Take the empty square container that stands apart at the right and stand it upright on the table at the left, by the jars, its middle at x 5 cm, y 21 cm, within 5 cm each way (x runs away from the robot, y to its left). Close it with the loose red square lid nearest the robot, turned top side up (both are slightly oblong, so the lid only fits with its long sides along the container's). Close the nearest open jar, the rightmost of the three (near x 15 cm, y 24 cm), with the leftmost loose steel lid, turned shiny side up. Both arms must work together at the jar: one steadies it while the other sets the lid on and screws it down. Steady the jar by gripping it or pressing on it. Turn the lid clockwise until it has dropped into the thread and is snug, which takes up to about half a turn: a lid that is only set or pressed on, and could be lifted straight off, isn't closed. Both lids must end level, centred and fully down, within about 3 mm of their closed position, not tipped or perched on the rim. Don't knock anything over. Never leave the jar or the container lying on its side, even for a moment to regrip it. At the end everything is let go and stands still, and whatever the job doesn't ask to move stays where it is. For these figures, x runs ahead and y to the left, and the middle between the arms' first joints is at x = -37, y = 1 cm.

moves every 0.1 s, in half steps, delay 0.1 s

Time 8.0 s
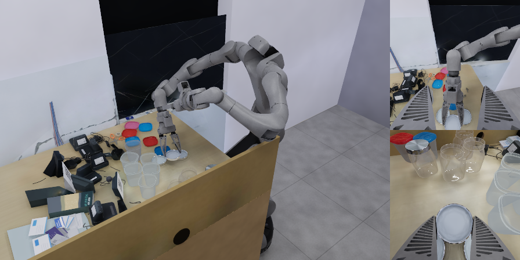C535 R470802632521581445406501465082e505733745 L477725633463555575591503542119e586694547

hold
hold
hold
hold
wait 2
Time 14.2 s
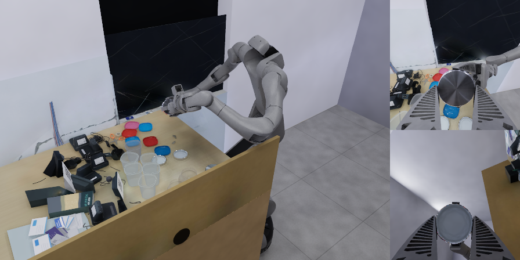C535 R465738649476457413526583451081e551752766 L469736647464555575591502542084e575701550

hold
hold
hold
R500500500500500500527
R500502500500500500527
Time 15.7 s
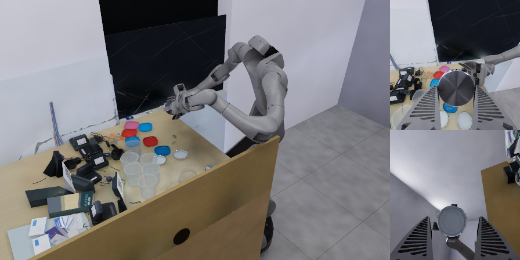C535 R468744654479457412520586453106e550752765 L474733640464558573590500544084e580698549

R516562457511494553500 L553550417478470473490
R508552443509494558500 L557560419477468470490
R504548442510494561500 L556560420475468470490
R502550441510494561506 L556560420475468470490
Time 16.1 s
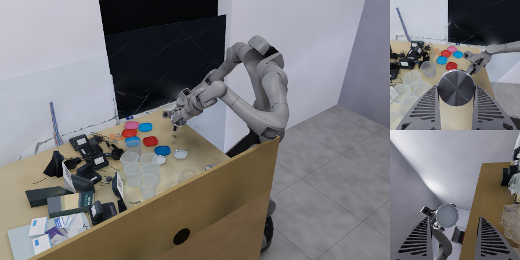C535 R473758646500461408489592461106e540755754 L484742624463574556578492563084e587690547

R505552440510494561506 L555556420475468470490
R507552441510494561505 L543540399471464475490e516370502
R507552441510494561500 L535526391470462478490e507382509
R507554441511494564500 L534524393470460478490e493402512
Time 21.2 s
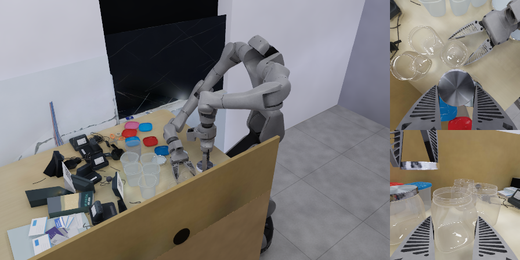C535 R492807585531528409405503468096e523751712 L516782581500600499520501598083e575656553

L471504502498532499490
L473510505501540496490
L479514505502540494490
L487518508500538494490e467504514
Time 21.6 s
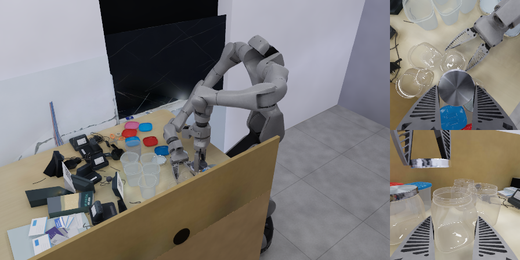C535 R492807585531528409405503468096e523751712 L508781581497600498538503592083e570657554

L480514510499538496490e471494515
L471506509501540498490
L469504510503540499490
L471506511503538499490
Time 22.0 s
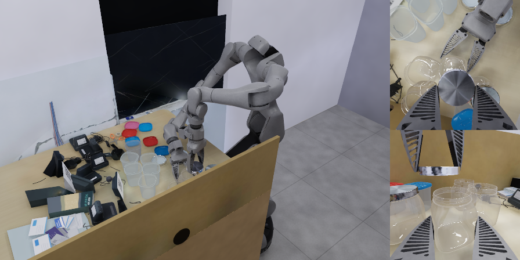C535 R492807585531528409405503468096e523751712 L503784581500600498565501576083e564657557

L462502510500538500490e471464532
L468508507499532502490e472472530
L464510504501526504490
L480522503501512503490
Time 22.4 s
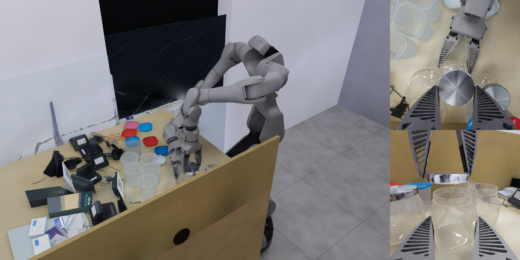C535 R492807585531528409405503468096e523751712 L498787582500600499581501559083e559653561

L493526502
L499526502500502500490
L499516502
L500514500
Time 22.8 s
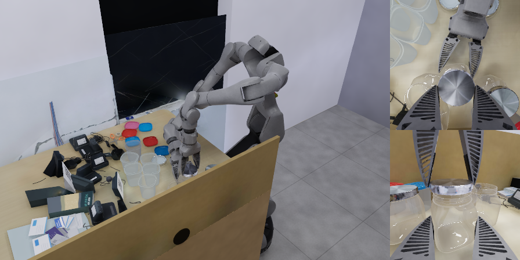C535 R492807585531528409405503468096e523751712 L496791582499600499584501554083e557655562

L501516498
L501516498
L500512500
L500510500
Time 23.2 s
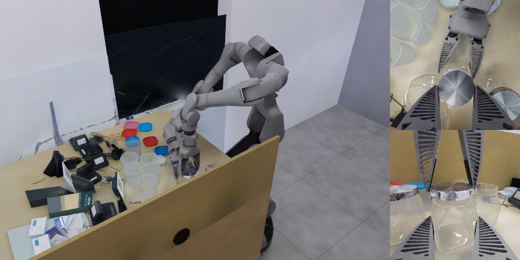C535 R492807585531529409405503468096e523751712 L496793582499600499584501553083e556656562

L501512498
L500514500
L500510500
R498496499 L501506498
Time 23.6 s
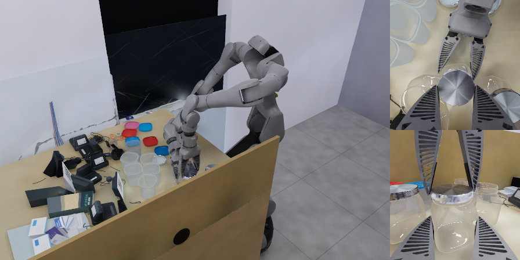C535 R492808585531529410405503468096e523751712 L496795582499600499584501553083e556657562

R499496497 L501506498
R499496497 L501506498
R499496497 L501504498
R499496497 L501504498
L501504498
L501504498
L501504498
L501504498
L501504498
L501504498
L501504498
L501504498
L501502498500498500507
L499498497
L499498497500518500500
L498500499500540500500
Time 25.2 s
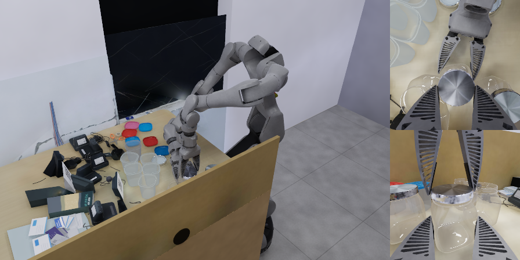C535 R492808585531529409405503469096e523751712 L496795582499600499586501552083e556657562

L497500501500554500500
L497500501500560500500
L497498501500562500500
L499498504500562500500
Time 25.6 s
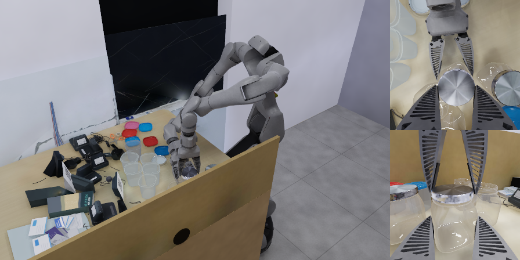C535 R492808585531529409405503469096e523751712 L495795581499600499599501515083e556654563

L499500504500564500500e507506492
L499500504503564499500e508510490
R499504502 L501506504503546499500
R501506504 L501508504503532499500
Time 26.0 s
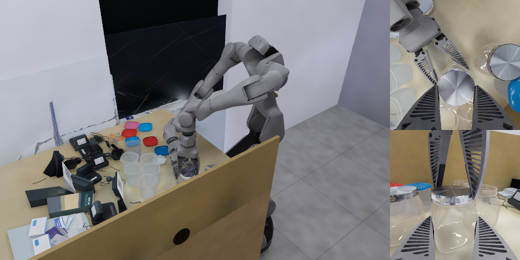C535 R492807585531528409405503468096e523751711 L495794581499600499596501470083e557654562

R499506504 L501508504502524501500
R499506502 L501508503500520500500
R499504502 L501506503500516500500
L501504503501516498500
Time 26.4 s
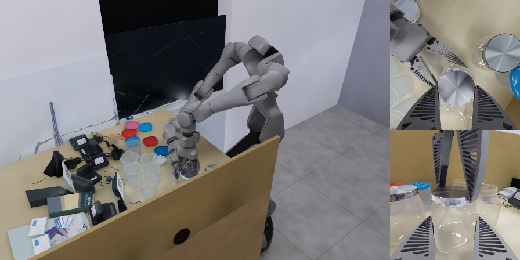C535 R492807585531528409405503468096e523751712 L494795581498600500589501454083e556655563

L501504503501528498500
L501504503501542498500
L501504503503556499500
L501504503502566501500e494512500
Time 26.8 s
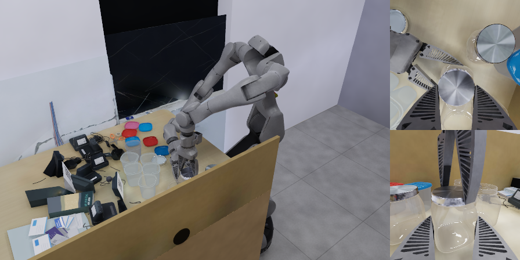C535 R492807585531529409405503468096e523751712 L494795581499600500575501433083e555655564

L503502503500568500500e491514501
L505504504501568498500
L505504504501570498500
L505504504501570498500
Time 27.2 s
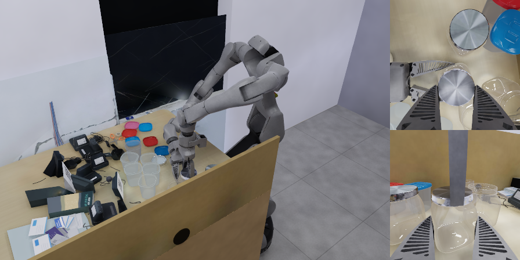C535 R492807585531529409405503468096e523751712 L493795581498600501533501405083e553656565

L506504502501566496500
L506504502501560496500
L508504503501554498500e498516495
L508506501501548498500e503514492
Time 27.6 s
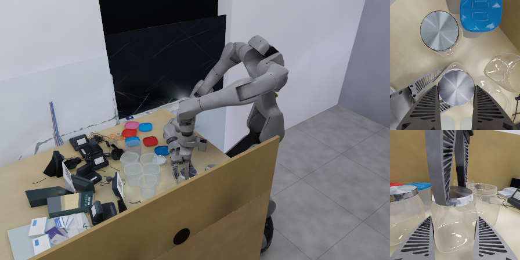C535 R491807585531528409405503469096e523751712 L492795581499600502485501401083e550658566

R502504501 L508506501501540498500
L508506501499538497500
L508504501498536499500
L506504500500534500500
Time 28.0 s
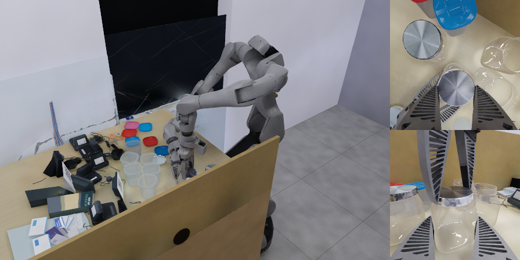C535 R491807585531529409405503469095e523751711 L492796582500600501456501410083e550659566

L504502499501532498500e497476514
L504502499501530498500e493470519
L500498500500530500500
L501498503500530500500
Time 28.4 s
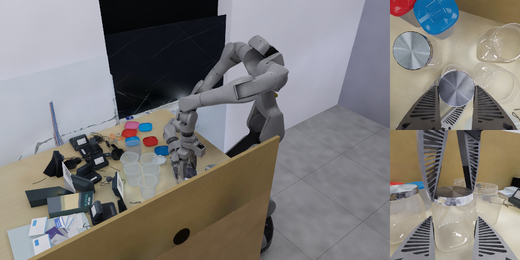C535 R492808585531529409405503468094e523751711 L493796582501600502439502421083e550656567

L501500504500518500500
L500500506500506500507
L500500506
L500500506
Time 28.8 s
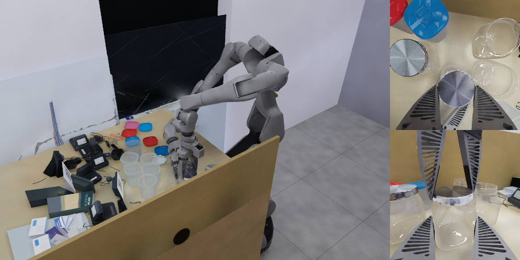C535 R491808585531529409405503469093e523751711 L493796581501600501429501430083e550654568

L500500506
L500500506
L501500504
L501500504
L501500504
L501500504
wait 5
R501498498498500499527 L501502504502500501517
R501498498498500499527 L501502504502500501517
R499502502500500500524 L500500500500498500510
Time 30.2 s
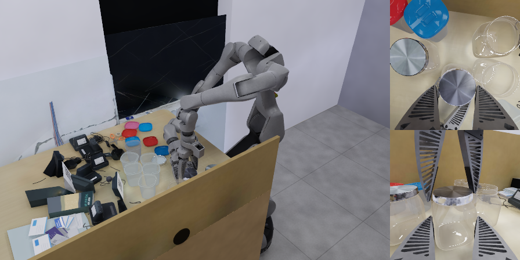C535 R492807585531528409405503468104e523751711 L493796582501600501428501430094e550654568

R497504503502500501505
R499502504 L499500496
hold
R499504502
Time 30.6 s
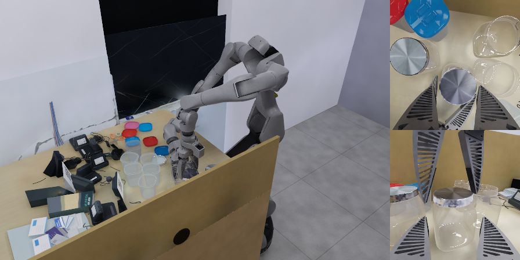C535 R492807585531528409405503468118e523751712 L493796582501600501429501430099e550654568

R495496515 L501488498
R490486528 L500474500
R478466560 L497448501500496500500
R469450585501504498500 L497428503500492500500
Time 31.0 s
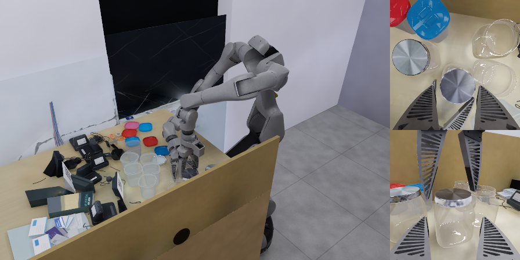C535 R491805587532528409405502468118e522751715 L493794582501600501429501430099e551653568

R463452595504518499500 L494436506499472502500
R479476563504518499500 L494468504499476502500
R488480568507522498500 L499480497498470499500e496480518
R472460577509540499500 L498480510500450500500e489476526
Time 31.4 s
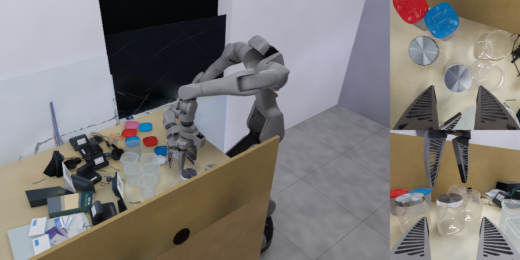C535 R483795603521529407402502478118e523750741 L493783584501600502442502419099e553648569

R471458592513552498500e569474650 L481470506497438503500
R484468596514554497500e576468630 L483474507497434503505
R494476593515552495500 L483474507497432503505
R484486590513550494500 L479470505497430503500e496464535
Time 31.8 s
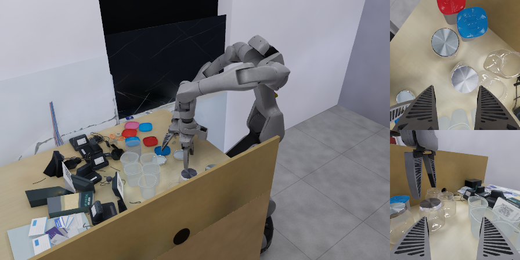C535 R473783617489534407401502512118e533746764 L494780587501600503474503403101e551645573

R471492585513550494500 L477470504497430503500
R450516580511550493500 L476470506495434502500
R433532574509548493500e540524495 L484474509495436502500
R419540571507550492494e537542473 L487476508497436503500
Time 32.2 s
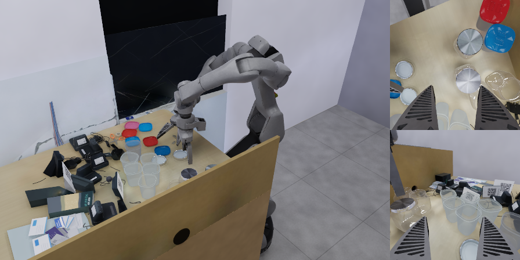C535 R463780634456541420413502549118e541740776 L492776590501600503525502403103e551638579

R421542565505550491494 L488476509497436503500e519478500
R421536561503546492494 L488474509497436501505e518482498
R420528556502544494500 L490472516503436499505
R432520546503536497500 L485460524516444497505
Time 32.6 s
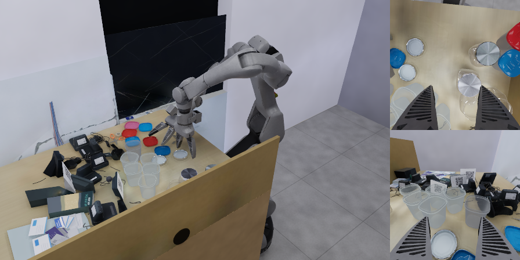C535 R442789651431547446439503580111e547749768 L491771594500600502571502429105e554634580

R448514532501526496500 L481448536524450498500
R470510517501516496500 L476438542535454498500
R481506510501510498500e505516474 L476432549541458498500
R493502502e506510483 L474432548544458497505
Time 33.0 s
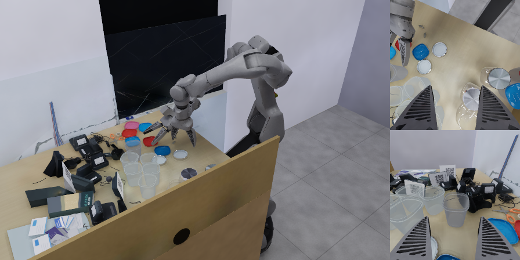C535 R432792658423550460455502589111e547754761 L488760604499597523591510460108e559633576

L476432549544458497505
R504502499 L477434547544456497505
R504502501 L478434549544458497500
L477432551544458497500
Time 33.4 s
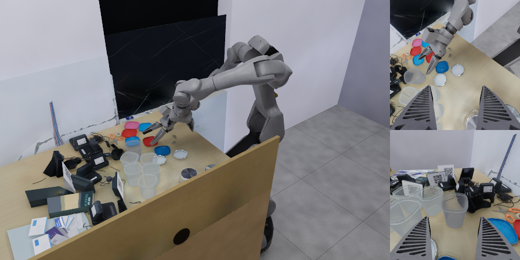C535 R431792658423550461456503590111e547755759 L484748614492587548598515489113e565636569

L479432552544458497500
L482438544540460495505e559526455
L483442541537464497505e558530457
L488454534531470496500
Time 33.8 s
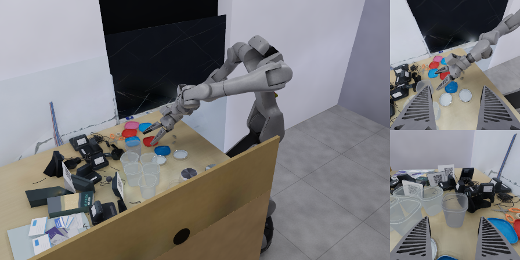C535 R432792658423550460456502590111e547755759 L479732627475567570596510526117e576640560

L492464527525476496500
L494476517516484497500
L497486509509492499500
L499494504
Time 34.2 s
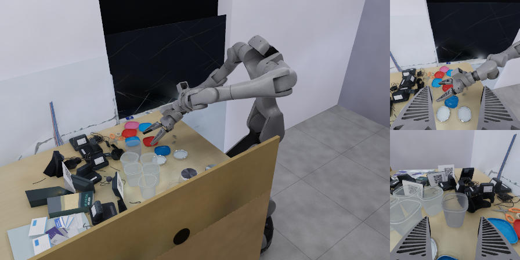C535 R432792658423550460456502590111e547755759 L477725632465556575591503540118e582643556

hold
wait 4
R484510492
R469520485
R453530472
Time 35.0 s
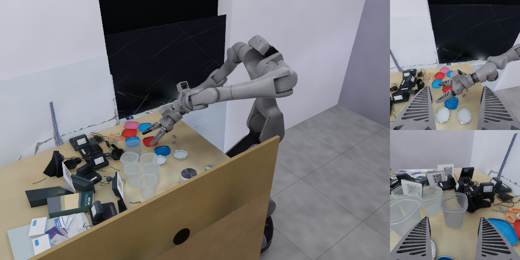C535 R430794657423550461456502590111e546756757 L477725633464555576591502541118e583643556

R438532465
R439526467
R447520470
R460516475
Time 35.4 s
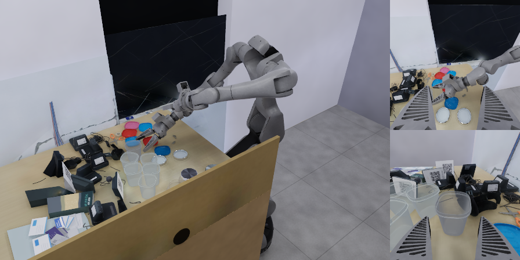C535 R420801652423550461456502590111e541757750 L477725633464555576591502541118e583643556

R467512480
R478506484
R486502486
R495500490500500500495
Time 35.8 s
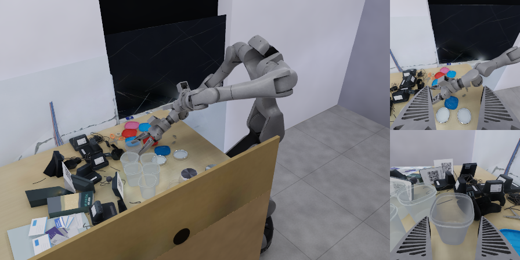C535 R414804650423550461456502590111e538758745 L477725633464555576591502541118e583643556

R498498493500500500495
R499498496500500500490
R501500496500500500490
R501500496500500500490
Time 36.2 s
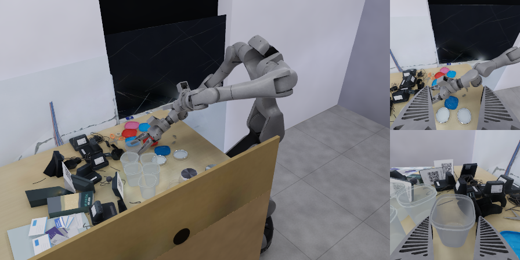C535 R413804649423550461456502590101e537758744 L477725633464555576591502541118e583643556

R501500498500500500490
R498500499500500500490
R500500500500500500490
R500502500500500500490e506504494
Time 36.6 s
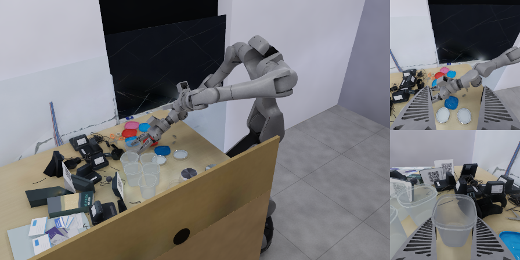C535 R413804649423550461456502590084e537758744 L477725633464555576591502541118e583643556

R501502498500500500490e506504494
R501502503500500500495
R501502504500500500495
R499500502500500500495
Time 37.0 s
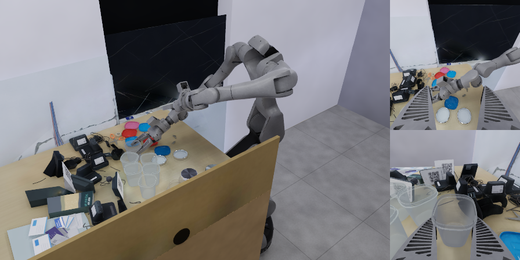C535 R413804648423550461456502590083e538758743 L477725633464555576591502541118e583643556

R500500500500500500505
hold
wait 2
R501486503
R505472504
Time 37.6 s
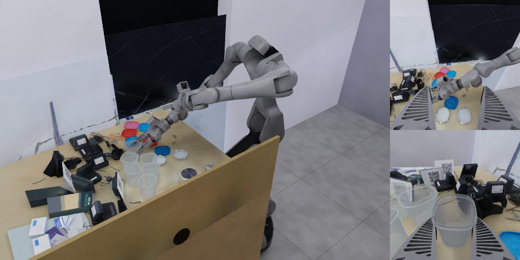C535 R414803648423550461456502590083e538758743 L477725633464555576591502541118e583643556

R506450506
R510438508
R509440505
R509452503
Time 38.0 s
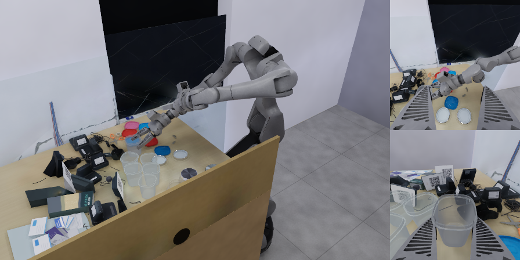C535 R415793650423550461456502590083e537757745 L477725633464555576591502541118e583643556

R505468504
R503480503
R502492501
hold
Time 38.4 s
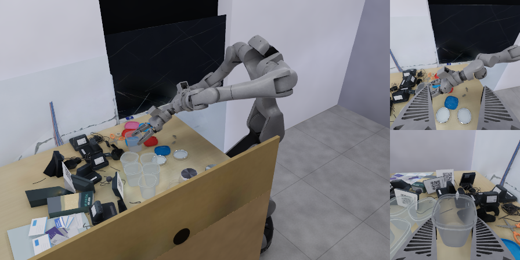C535 R416788650423550461456502590083e536756747 L477725633464555576591502541118e583643556

hold
hold
R517498506
R534498512
R571502526
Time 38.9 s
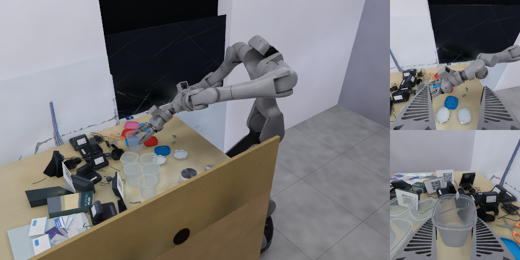C535 R418787651423550461456502590083e538756748 L477725633464555576591502541118e583643556

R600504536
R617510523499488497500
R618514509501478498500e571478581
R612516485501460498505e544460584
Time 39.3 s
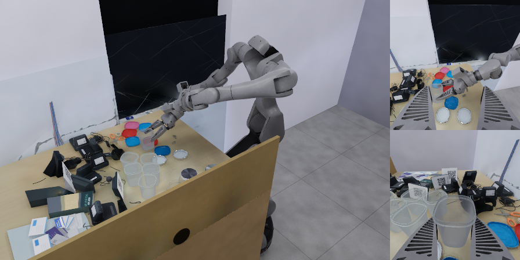C535 R436787656425549457451502587078e548755760 L477725633464555576591502541118e583643556

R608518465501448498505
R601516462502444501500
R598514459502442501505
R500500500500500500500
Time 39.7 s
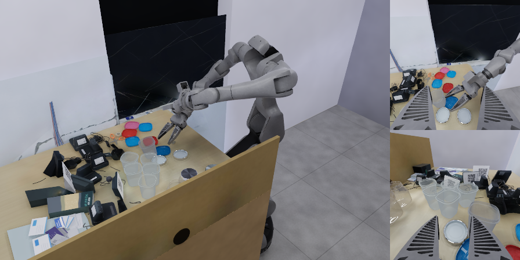C535 R459789647446550432423503563071e552746774 L477725633464555576591502541118e583643556

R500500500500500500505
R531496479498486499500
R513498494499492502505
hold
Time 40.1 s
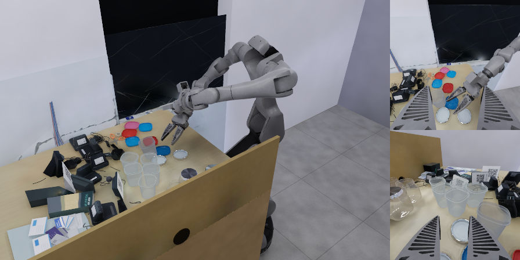C535 R461789646450550429420503560065e551744777 L477725633464555576591502541118e583643556

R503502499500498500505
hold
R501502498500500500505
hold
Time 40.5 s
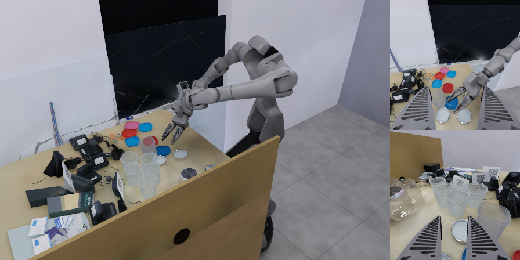C535 R461789646450550429419503559058e551743777 L477725633464555576591502541118e583643556

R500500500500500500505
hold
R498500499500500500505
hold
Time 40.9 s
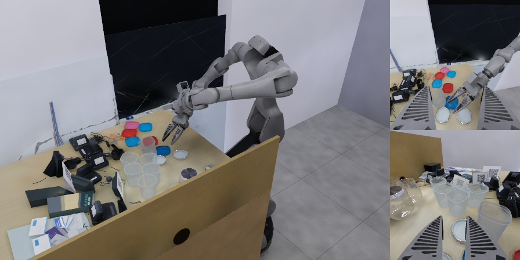C535 R462789646450550429419503559052e551743777 L477725633464555576591502541118e583643556

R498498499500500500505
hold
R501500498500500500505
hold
